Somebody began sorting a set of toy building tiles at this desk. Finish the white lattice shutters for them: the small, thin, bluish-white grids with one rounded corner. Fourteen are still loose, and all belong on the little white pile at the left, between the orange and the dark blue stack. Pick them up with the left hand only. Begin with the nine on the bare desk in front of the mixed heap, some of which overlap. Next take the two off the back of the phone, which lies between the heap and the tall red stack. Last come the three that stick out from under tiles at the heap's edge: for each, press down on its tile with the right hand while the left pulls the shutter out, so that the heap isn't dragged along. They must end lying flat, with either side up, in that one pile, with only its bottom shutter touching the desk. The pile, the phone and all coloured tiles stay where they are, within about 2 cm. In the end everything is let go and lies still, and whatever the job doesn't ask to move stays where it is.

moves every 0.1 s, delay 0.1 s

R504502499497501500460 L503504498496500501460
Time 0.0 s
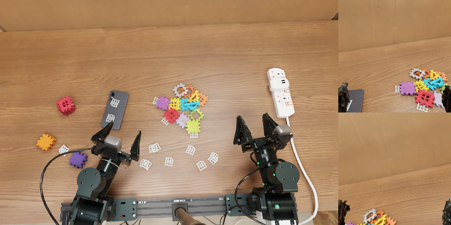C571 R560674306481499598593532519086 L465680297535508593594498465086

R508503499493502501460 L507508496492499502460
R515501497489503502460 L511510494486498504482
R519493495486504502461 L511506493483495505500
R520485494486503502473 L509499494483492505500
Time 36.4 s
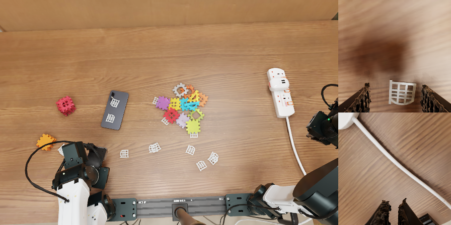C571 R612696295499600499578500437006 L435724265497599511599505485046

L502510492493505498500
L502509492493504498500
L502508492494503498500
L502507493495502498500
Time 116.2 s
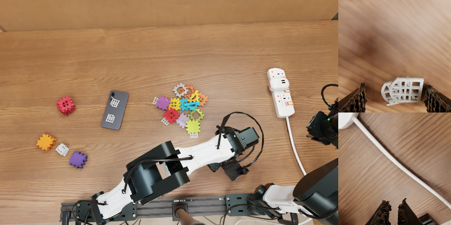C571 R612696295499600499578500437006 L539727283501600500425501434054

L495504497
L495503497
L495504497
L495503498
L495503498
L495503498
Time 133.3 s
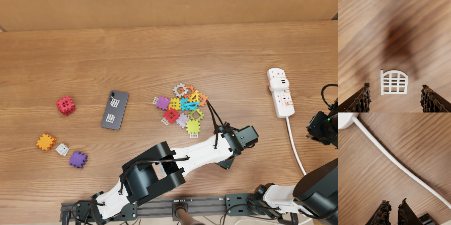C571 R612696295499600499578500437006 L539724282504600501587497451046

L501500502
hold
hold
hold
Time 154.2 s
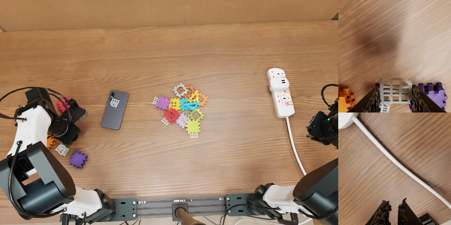C571 R612696295499600499578500437006 L409714297502600498586497450027

L474494482503512502500
L480495486503510502500
L485498489503508501500
L488501492503506501500
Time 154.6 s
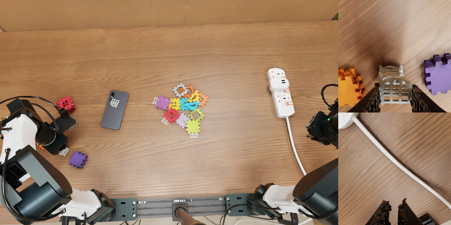C571 R612696295499600499578500437006 L401715290502600497581496441027

L489502494503505501500
L492502496503503501500
L495504498503502501500
L498506500
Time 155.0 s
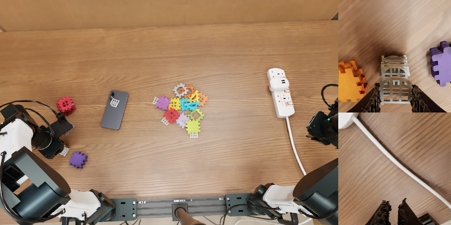C571 R612696295499600499578500437006 L398716288501600498578498437027

L500507500
L500506500
L500506500
L499506500
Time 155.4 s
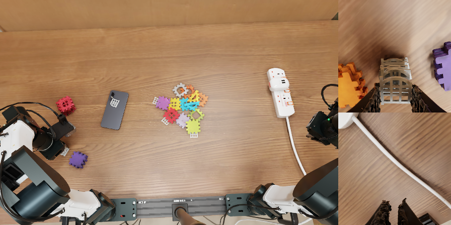C571 R612696295499600499578500437006 L398718288501600498577498436027

L499504500
hold
hold
hold
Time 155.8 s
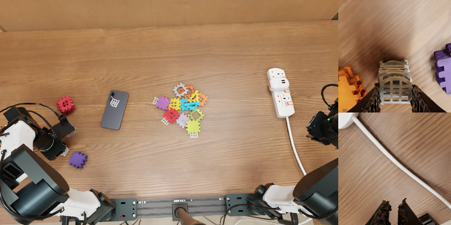C571 R612696295499600499578500437006 L398720288501600498577498436027

hold
hold
L501498502
L501498502
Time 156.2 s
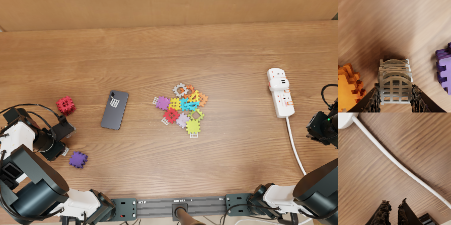C571 R612696295499600499578500437006 L398720287501600499577499437027

L501498502
L500498502
L500498502
L500498501
L500498501
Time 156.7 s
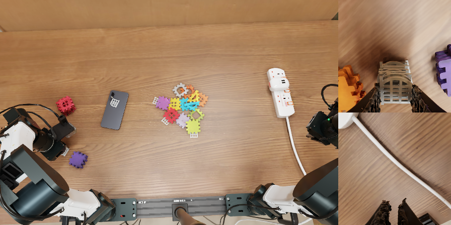C571 R612696295499600499578500437006 L398720288501600499577499437027

L499498501500500500520
L499498501500500500520
L499498501500500500511
L499498501
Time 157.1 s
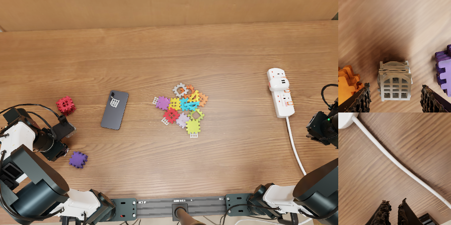C571 R612696295499600499578500437006 L398720288501600500577499437046

L499498501
L499498501
L497493503502500502500
L496489505504500504500
L495485506505500505500
L496484505505500504500
L504485509503499502500
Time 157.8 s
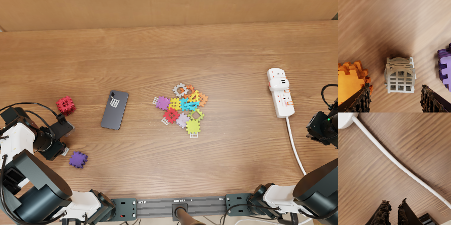C571 R612696295499600499578500437006 L397717289498600503577504437046

L512485514
L518488523501496500500
L522489531501495501500
L524493533501493501500
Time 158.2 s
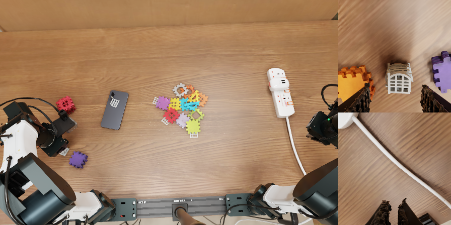C571 R612696295499600499578500437006 L401713293497600505578505437046

L525497532500491500500
L525500530499490500500
L526503529498489499500
L526504528498489499500
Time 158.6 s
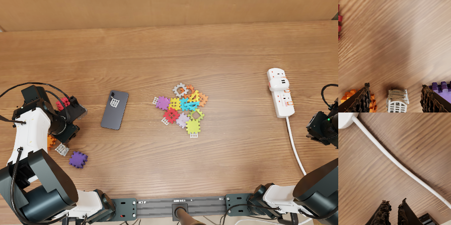C571 R612696295499600499578500437006 L410711303497600507580506441046

L525504529498489499500
L526504529498489499500
L527504530498489499500
L527504530498489499500
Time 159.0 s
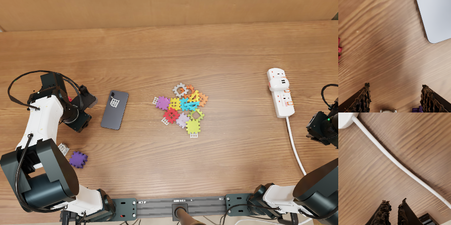C571 R612696295499600499578500437006 L419711312499600506585504447046

L527505530498489500500
L527506529498490500500
L528506529498490500500
L528508529498491500500
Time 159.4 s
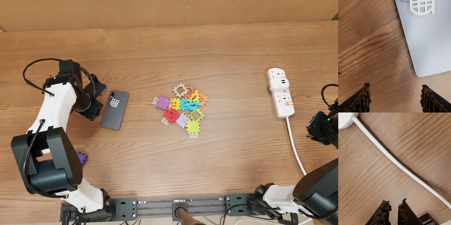C571 R612696295499600499578500437006 L428710321500600506588503453046

L527510529498491500500
L519510519498493500500
L516513517498494500500
L516513516498495500500
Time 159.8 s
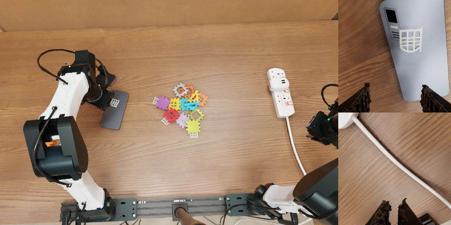C571 R612696295499600499578500437006 L435712329501600506591502459046

L518515518498496500500
L515513513498497500500
L511514511499497501500
L509514510
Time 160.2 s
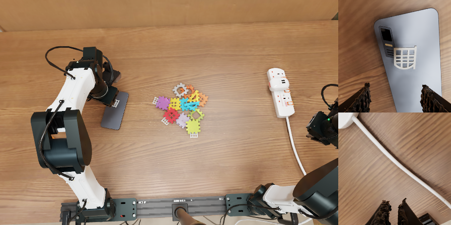C571 R612696295499600499578500437006 L439714333501600505593501462046

L510515510
L509515510
L508514510
L506514509
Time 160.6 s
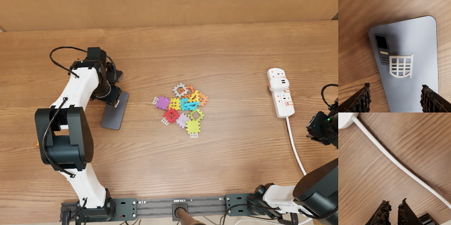C571 R612696295499600499578500437006 L441716335501600505593501464046

L505516507
L504514506
L504513504
L504512502
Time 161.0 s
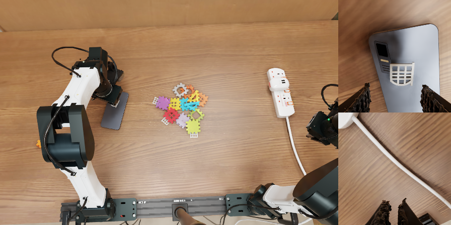C571 R612696295499600499578500437006 L441718336501600506593501464046

L504511503
L504511502
L504511502
L503508502
L501504503
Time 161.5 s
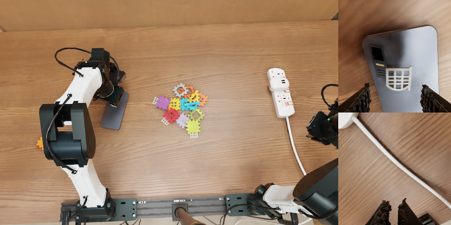C571 R612696295499600499578500437006 L443720336501600504593500464046

L499500503
L499499503
L499499501
hold
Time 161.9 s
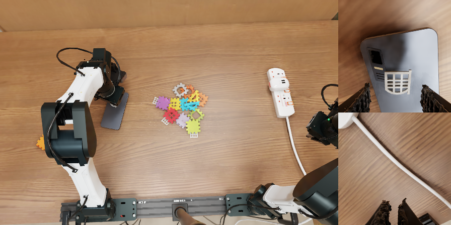C571 R612696295499600499578500437006 L443721336501600504593501464046

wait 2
L500504500499500499500
L500507499498499499500
L500510499
L500510498497500499500
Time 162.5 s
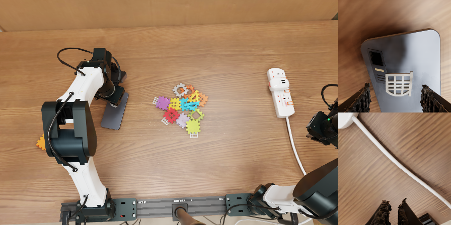C571 R612696295499600499578500437006 L443722337500600504593501464046

L500508498
L500508497
L500508496497500499500
L500506496
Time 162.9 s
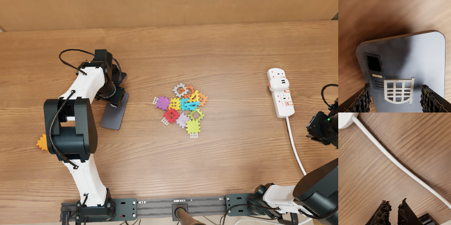C571 R612696295499600499578500437006 L443724337500600502593500464046

L500505496
L500502497
L500501497
L500501497
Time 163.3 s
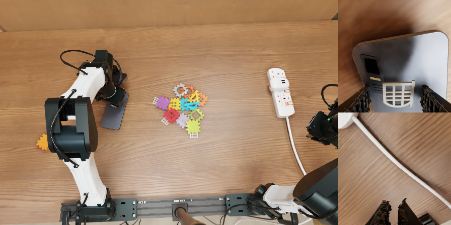C571 R612696295499600499578500437006 L443726336500600501593500464046

L500501497
L500501497
L500501498
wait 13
L500501499500500500477
L500501499500500500477
L500501499500500500489
L499501498
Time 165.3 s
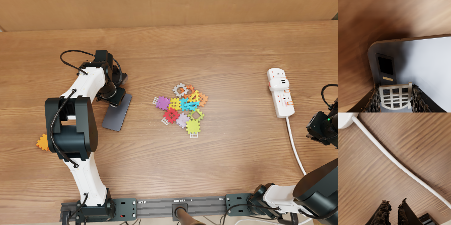C571 R612696295499600499578500437006 L443726336502600501593499464028

L498501498
L498501498
L498501497499500502506
L498501497
L497501498
L498501498
L498501498
L499500498
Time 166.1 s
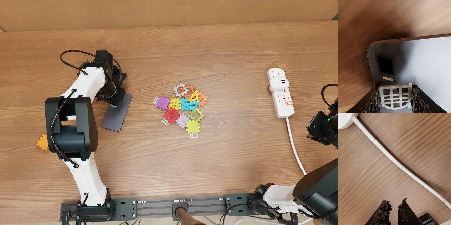C571 R612696295499600499578500437006 L443726336502600501593499464028

L499501498
L499500499
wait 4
L499494502502500500500
L499487504504500500500
L499480506506500500500
L500473508508500500500
L497465505508501499500
L493459500507501499500
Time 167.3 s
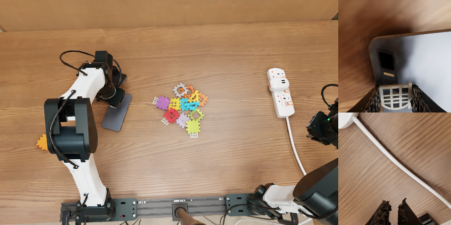C571 R612696295499600499578500437006 L442724335500600501593501464028

L486462492506503498500
L478468487506504498500
L474475482505505498500
L475479480504507498500
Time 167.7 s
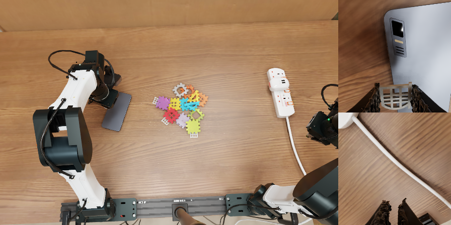C571 R612696295499600499578500437006 L437717330499600502593501463028

L476482480504508498500
L476484480504509498500
L476485480504510498500
L476486480504510498500
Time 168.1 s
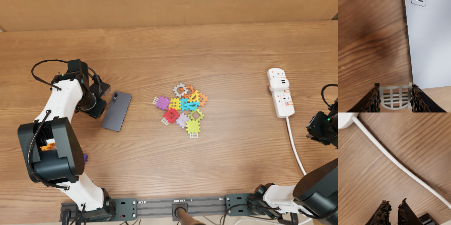C571 R612696295499600499578500437006 L428715320500600500591500459028

L476486480504511499500
L476487481504511499500
L475487481504511499500
L474487480504511499500
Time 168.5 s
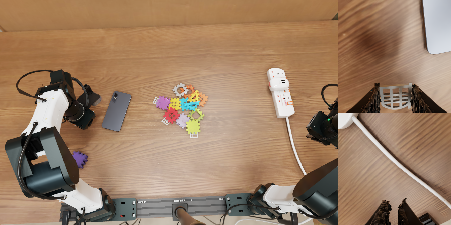C571 R612696295499600499578500437006 L420715310500600498588499453028

L474488480505511499500
L474488480505511499500
L475489480504511500500
L474489480504511500500
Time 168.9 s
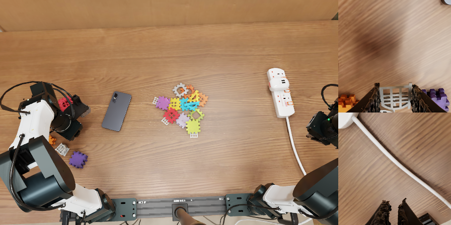C571 R612696295499600499578500437006 L411715301501600497585498447028

L475491481504510500500
L477493483505509500500
L483493489505508501500
L486495493505507501500
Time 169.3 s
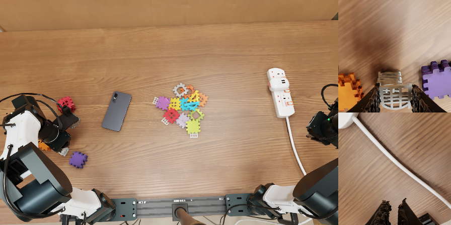C571 R612696295499600499578500437006 L403715292502600495582496442028

L487497498506506501500
L488498499506504501500
L491497501505504501500
L494498504505503501500
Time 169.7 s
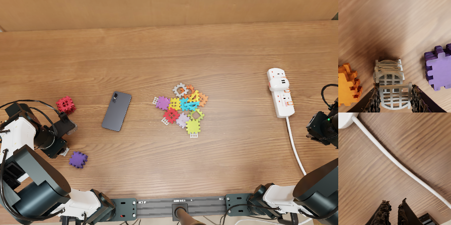C571 R612696295499600499578500437006 L400717288502600495579495439028

L495500507505502501500
L496502507505501501500
L496501507505501500500
L497502506504501500500
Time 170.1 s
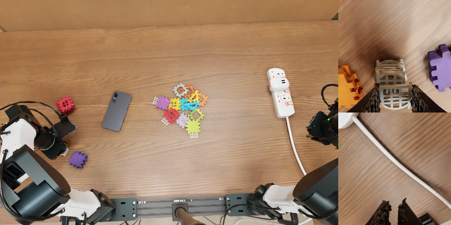C571 R612696295499600499578500437006 L400718288501600496578497438028

L497503506504500500500
L498502506504500499500
L498501505503500499500
L497499506503500499500
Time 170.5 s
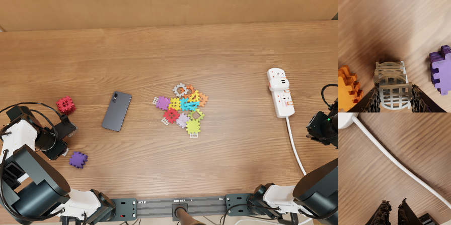C571 R612696295499600499578500437006 L400719287500600497578497437028

L497499506504500499500
L497499507504500499500
L497498507504500500500
L499498506503500499500
L500498506503500499500
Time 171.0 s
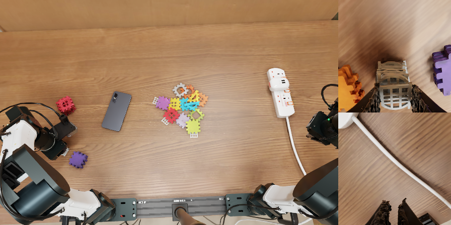C571 R612696295499600499578500437006 L399719288500600497578498438028

L500498505
L499498504
L498498503
L498498503
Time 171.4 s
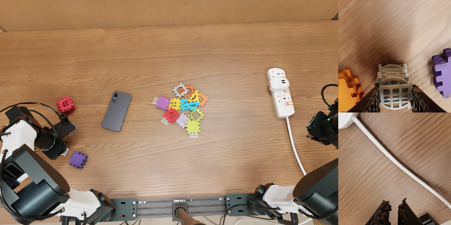C571 R612696295499600499578500437006 L399719288502600499578498438027

L498498502
L498498502
L498498502
L498499502
L498499502
L498498502
L499499501
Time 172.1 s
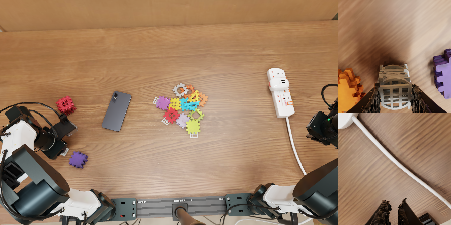C571 R612696295499600499578500437006 L399719289501600500578499438027

hold
hold
hold
R493500502500501501495 L500500500500500500520
R486500505500502501495 L500500500500500500520
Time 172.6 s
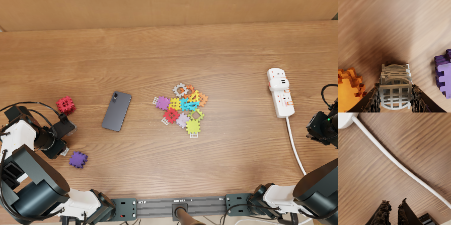C571 R612696295499600499578500437003 L399719289501600500578499438032

R474500509499503502500 L499495501501500501511
R464500512499505503500 L498491503503500503500
R459500512499507503500 L496486504504500504500
R458499511499509504500 L496481505506500505500
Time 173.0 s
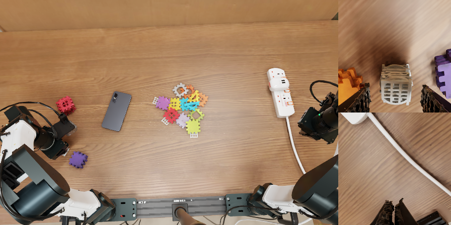C571 R605696299498600497578500437000 L399719289501600500578499438046

R457499511499510504500 L505479509506503504500
R457499511499510505500 L514479513506505502500
R457499511498511505500 L527484517506509498500
R458499511498511506500 L536488522506512496500
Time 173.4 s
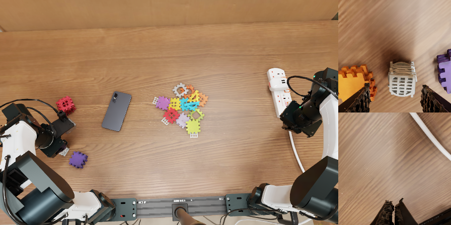C571 R591696303495600495575501434000 L400715292497600505576505435046

R458500513498512506500 L540491523507514494500
R459500515498512506500 L542493522507514493500
R458500517498512507500 L543494520507515492500
R459498519498512507500 L545495519506517491500
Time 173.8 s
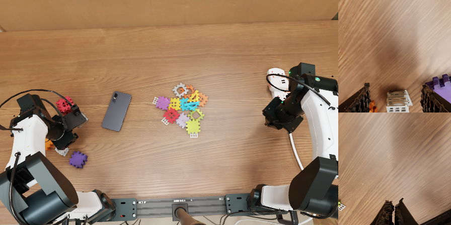C571 R578696306490599493570502429000 L410713299504599511566506425046

R458497520499512507500 L545496519506519490500
R458497520499512507500 L545496519506520490500
R457498519499512507500 L545497520506520489500
R457498519498512507500 L545498522506521488500
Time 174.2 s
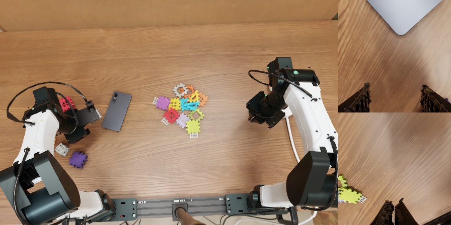C571 R564696310484598491564504423000 L423712306514598515552505415046

R457498521499512507500 L545499522504522487500
R457497521499512508500 L545499522504522487500
R457497520499512508500 L546498520503523487500
R456497520499512508500 L546498518503523486500
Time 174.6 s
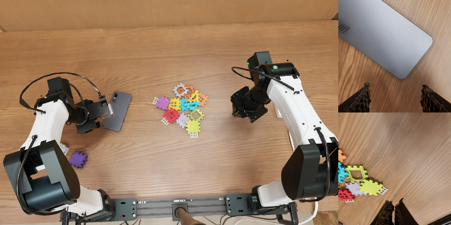C571 R551696314477597491557506418000 L435712314528595515533505406046

R456498520499511508500 L546499518502523486500
R455498519498511508500 L546498518501523486500
R455498519498511508500 L547498517501523486500
R455498519498511508500 L547498518501522486500
